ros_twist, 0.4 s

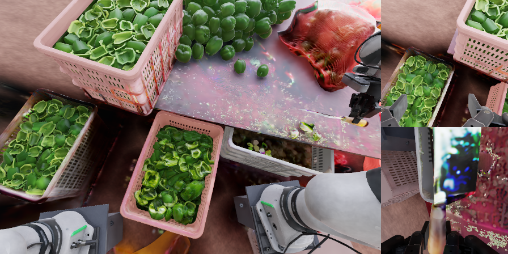R 286 -757 128, -54 2 -84, 79 -33 -51, 28. L 346 442 399, 48 1 -88, 1 -100 -1, 89. Camera 87 -8 702, 36 -10 -93, -12 -99 6

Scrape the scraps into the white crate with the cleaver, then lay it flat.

right_twist: {linear: {x: 0.002, y: -0.005, z: -0.001}, angular: {x: 0.00, y: 0.00, z: -0.01}}
right_gripper: {position: 0.000}
left_twist: {linear: {x: 0.000, y: 0.000, z: 0.000}, angular: {x: 0.00, y: 0.00, z: 0.00}}
left_gripper: {position: 0.089}
